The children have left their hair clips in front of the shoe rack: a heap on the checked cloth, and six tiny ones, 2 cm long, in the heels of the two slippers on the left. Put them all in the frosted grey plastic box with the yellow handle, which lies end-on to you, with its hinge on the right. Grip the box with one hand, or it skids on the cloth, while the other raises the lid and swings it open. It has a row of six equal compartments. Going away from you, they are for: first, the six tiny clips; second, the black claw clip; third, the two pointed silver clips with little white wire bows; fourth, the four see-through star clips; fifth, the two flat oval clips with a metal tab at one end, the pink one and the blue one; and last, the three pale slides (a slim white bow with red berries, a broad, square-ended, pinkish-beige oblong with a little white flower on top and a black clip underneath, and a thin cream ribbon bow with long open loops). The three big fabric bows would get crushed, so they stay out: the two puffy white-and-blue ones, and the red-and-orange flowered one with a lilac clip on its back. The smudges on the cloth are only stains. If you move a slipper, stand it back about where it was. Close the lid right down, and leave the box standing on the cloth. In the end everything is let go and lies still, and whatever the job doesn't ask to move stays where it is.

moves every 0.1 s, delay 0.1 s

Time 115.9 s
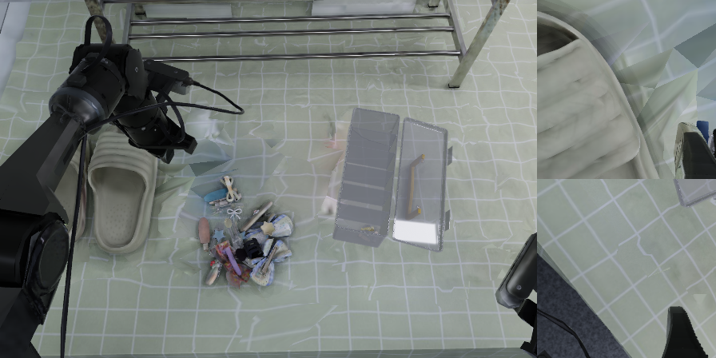C563 R579651289488591539556474579030 L460667347510599506591494460013

L544497498499496495500
L544497496498496495500
L543497495498496495500
L543497493498496496500
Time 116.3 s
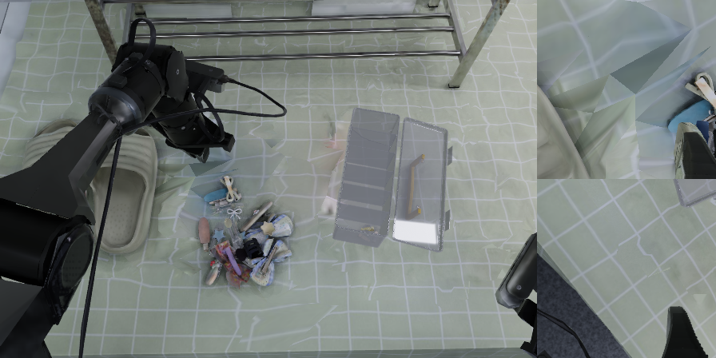C563 R579651289488591539556474579030 L475667347513599507592490463013

L543497492498496496500
L543497490498496496500
L542497489497496496500
L541497487497496496500
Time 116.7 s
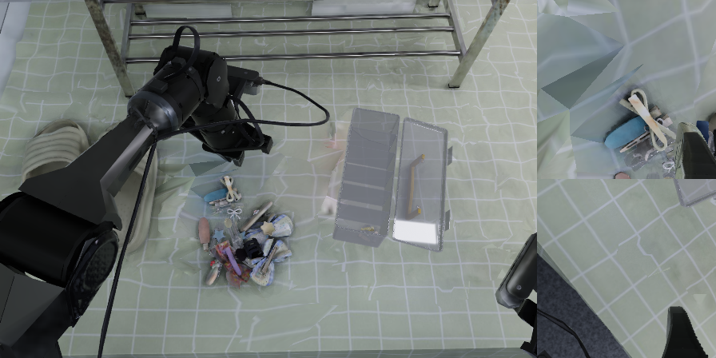C563 R579651289488591539556474579030 L489667345516598506593487466013

L541497486497496496500
L541497484497496496500
L541497483497496496500
L540496482496497496500
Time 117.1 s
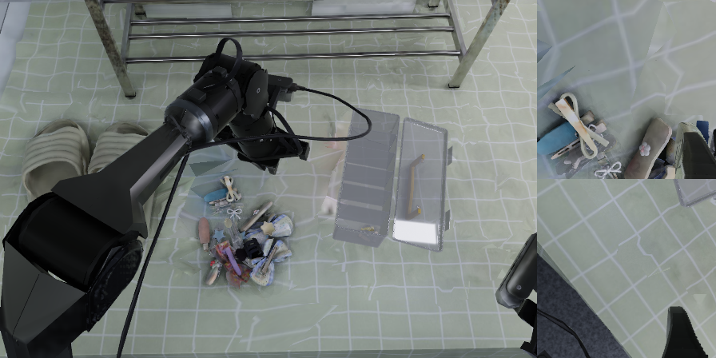C563 R579651289488591539556474579030 L502667341520598505594483470013

L539496482496497496500
L538496480496497496500
L538496478496496496500
L537496476496497496500
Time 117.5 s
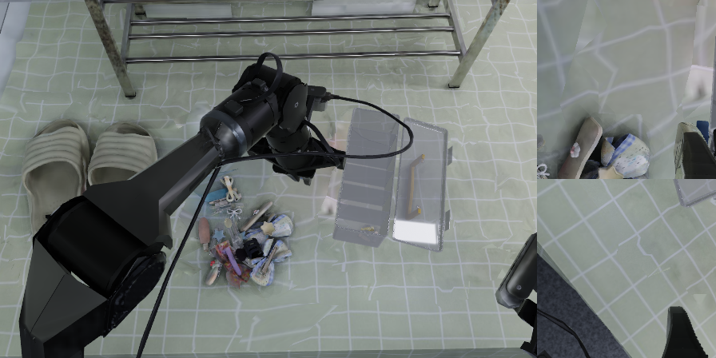C563 R579651289488591539556474579030 L515667336523597504594479473013

L536496475496497496500
L535497474496497497500
L536497474496497497500
L533504477496497497500
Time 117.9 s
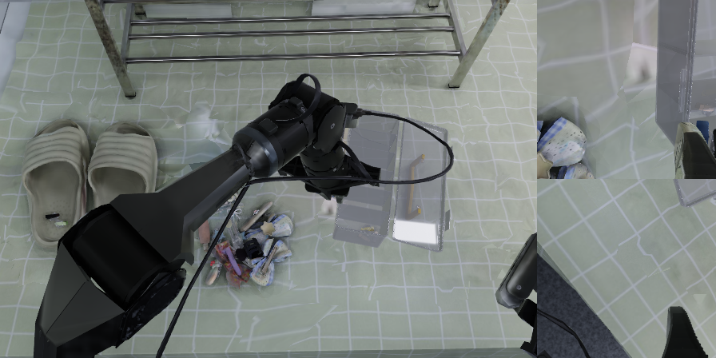C563 R579651289488591539556474579030 L527667328526597501594475476013

L530511480497497497500
L519510488498498498500
L513514495
L508516499
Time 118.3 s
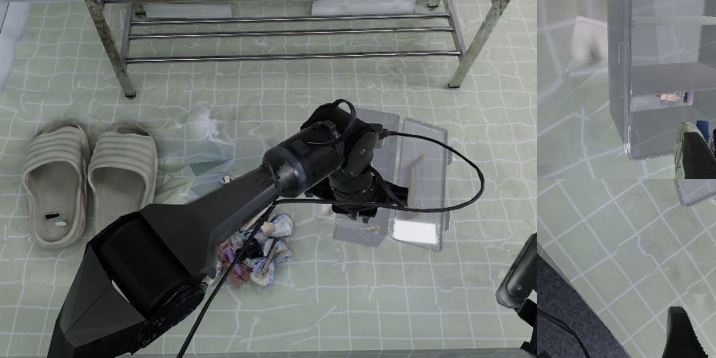C563 R579651289488591539556474579030 L536670322527596499594473479013

L506518500
L504514499
L503512498
L503510499
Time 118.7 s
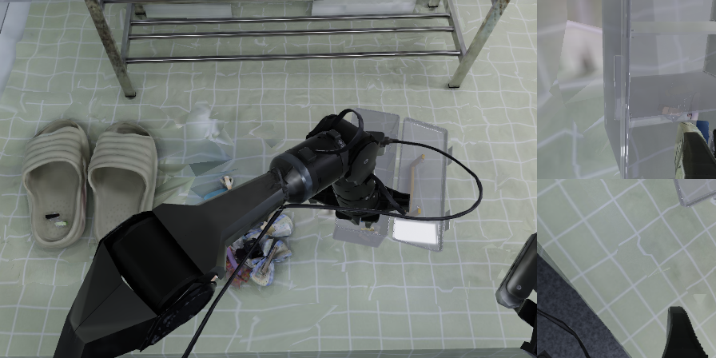C563 R579651289488591539556474579030 L538675322528596499594473479013

L503509499
L503509498
L503509498
L503509498
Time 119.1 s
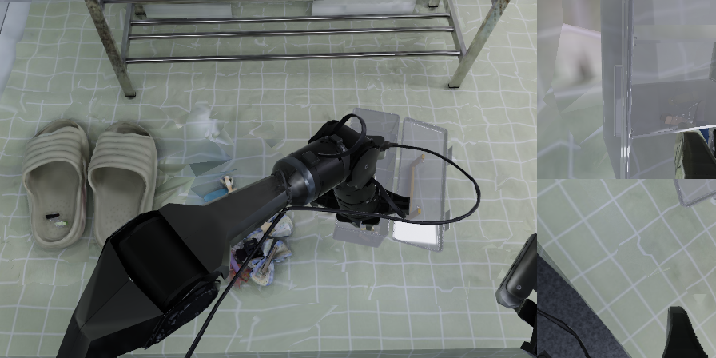C563 R579651289488591539556474579030 L538678322528596500594473479013

L503509498
L501506498
L501503498
hold
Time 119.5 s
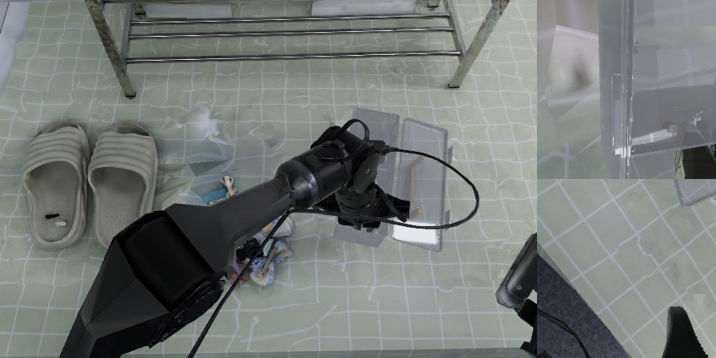C563 R579651289488591539556474579030 L539681322528596499594473480013

hold
hold
L500499499499500499514
L500500499499500499509
hold
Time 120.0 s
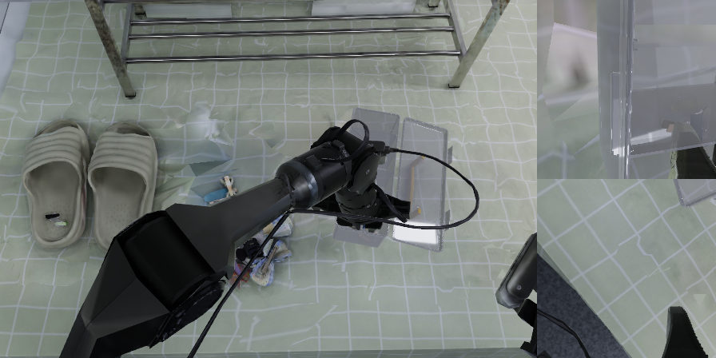C563 R579651289488591539556474579030 L539681321528596499594472480021

hold
hold
L499499501
hold
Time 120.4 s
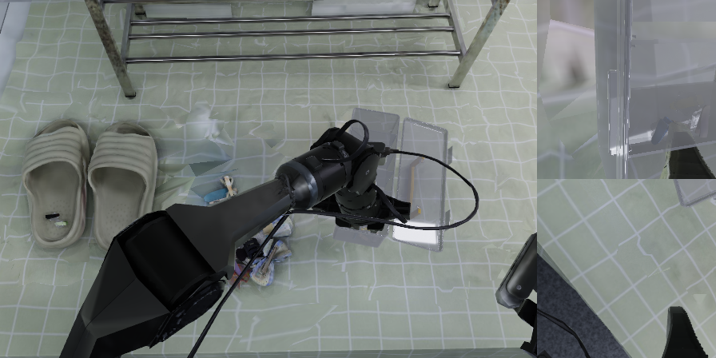C563 R579651289488591539556474579030 L540681321529596498594472480023

L495486501
L491473500
L485463501
L481457502
L474466510501499502500
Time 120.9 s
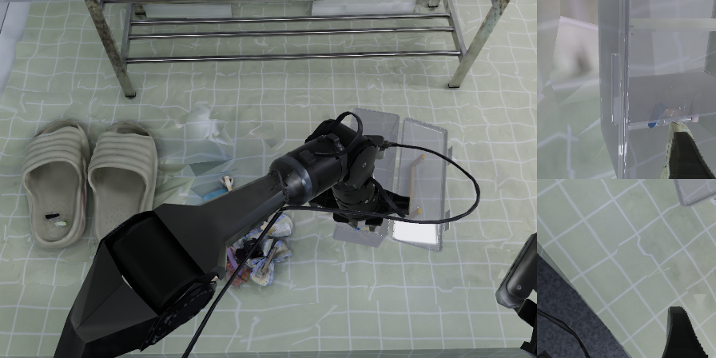C563 R579651289488591539556474579030 L537675321529596499594471480023

L469477517502498503500
L464488522502498503500
L460494524502498504500
L457497522502498505500
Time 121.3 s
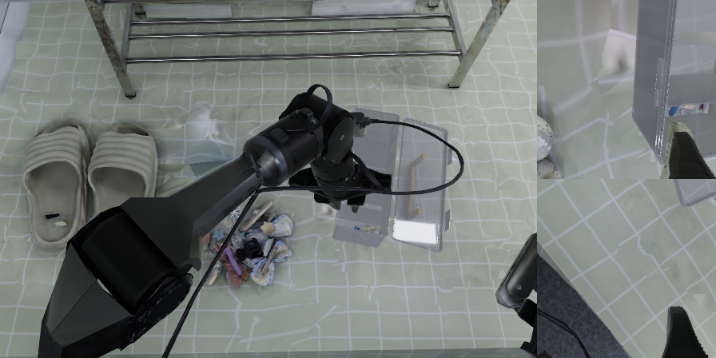C563 R579651289488591539556474579030 L529669327528596500594472482023

L457497520502498505500
L457496518502498505500
L457496517501498505500
L456496516501498505500
